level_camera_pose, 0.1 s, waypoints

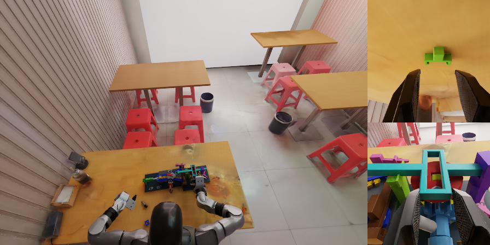R 39 981 419, -18 28 94, 98 11 15, 30. L -429 1032 289, -46 87 18, -36 0 -93, 35. Camera 1085, -2 74 67, 100 3 0
R510745355482528594598511515030 L393758322454587518464500407035

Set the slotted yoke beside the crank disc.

R510745355484527595599508515016 L393758322454587518464501407036
